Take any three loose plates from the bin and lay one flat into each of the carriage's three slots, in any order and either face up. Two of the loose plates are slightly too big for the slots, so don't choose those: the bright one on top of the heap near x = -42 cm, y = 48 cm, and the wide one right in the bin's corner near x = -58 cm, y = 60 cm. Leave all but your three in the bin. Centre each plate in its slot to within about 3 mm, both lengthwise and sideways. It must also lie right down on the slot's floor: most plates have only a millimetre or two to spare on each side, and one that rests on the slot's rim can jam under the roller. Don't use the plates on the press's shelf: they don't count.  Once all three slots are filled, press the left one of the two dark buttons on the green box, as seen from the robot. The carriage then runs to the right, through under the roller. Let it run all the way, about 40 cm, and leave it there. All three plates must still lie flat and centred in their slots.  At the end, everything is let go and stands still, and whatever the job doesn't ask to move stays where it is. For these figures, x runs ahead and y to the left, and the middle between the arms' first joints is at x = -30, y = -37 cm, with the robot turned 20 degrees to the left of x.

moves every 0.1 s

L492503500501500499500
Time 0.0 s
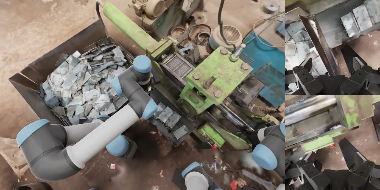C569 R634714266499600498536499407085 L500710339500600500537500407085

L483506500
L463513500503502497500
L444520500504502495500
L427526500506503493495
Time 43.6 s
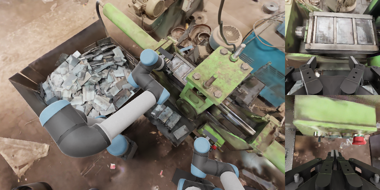C569 R603773268538592509567480428002 L538711376541586529568492427068

hold
hold
hold
hold
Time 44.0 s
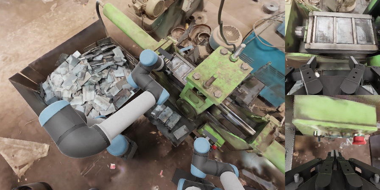C569 R603773268538592509567479429002 L538711376542586529568491427068

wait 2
R504503503
R508507506
R513509511
R517509515
R516507515
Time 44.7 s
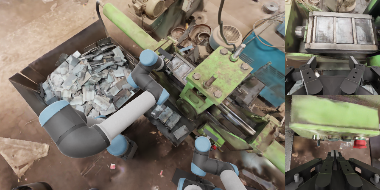C569 R606775269538592509567479429002 L538711376542586529568491427068

R515504514
R512502512
R510501510
R507500508
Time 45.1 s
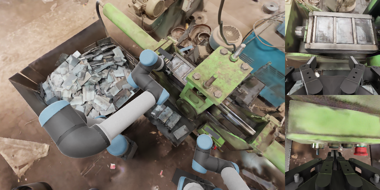C569 R609776272538592509567479429002 L538711376542586529568491427068

R504499506
R503499504
R502499503
R501499503
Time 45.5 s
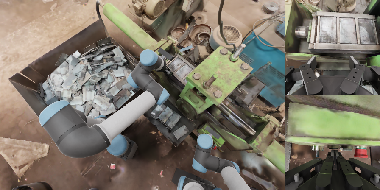C569 R609776272538592509567479429002 L538711376542586529568491427068

R501499503
R501499503
R501499503
R501499503
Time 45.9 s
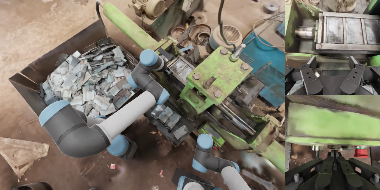C569 R609776272538592509567479429002 L538711376542586529568491427068

R501498503
R495497497
R489496492
R481484484500500499514
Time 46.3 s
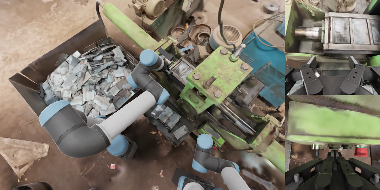C569 R608776272538592509567479429002 L538711376542586529568491427068

R474472477500500499510
R476456478500500499539
R479443480500500500538
R485436486501500500540
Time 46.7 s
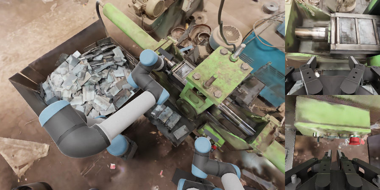C569 R603767267538592508567478429020 L538711376542586529568491427068

R490433491501500500540
R494443494501500500540
R496453497501500500540
R498468498501500500531
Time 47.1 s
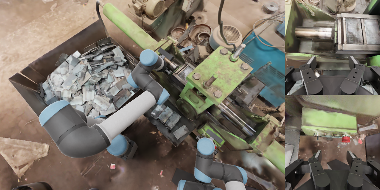C569 R601753265538592509567479429060 L538711376542586529568491427068

R498480499501500500531
R499488500500500500518
R499493501500500500505
R499495501
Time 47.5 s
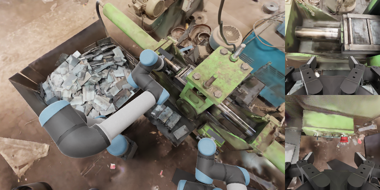C569 R601750264538592508567479429084 L538711376542586529568491427068

R500497501
R500497501
hold
hold
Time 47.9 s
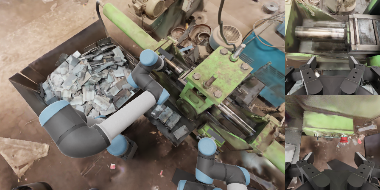C569 R601749265538592509567479429085 L538711376542586529568491427068

hold
hold
hold
hold
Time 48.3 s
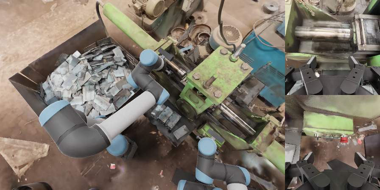C569 R601749265538592509567479429085 L538711376542586529568491427068

hold
hold
hold
hold
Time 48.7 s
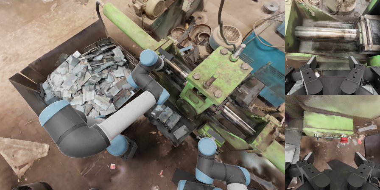C569 R601749265538592509567479429085 L538711376542586529568491427068

hold
hold
hold
hold
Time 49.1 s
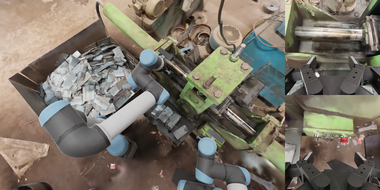C569 R601749265538592509567479429085 L538711376542586529568491427068

hold
hold
hold
hold
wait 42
done
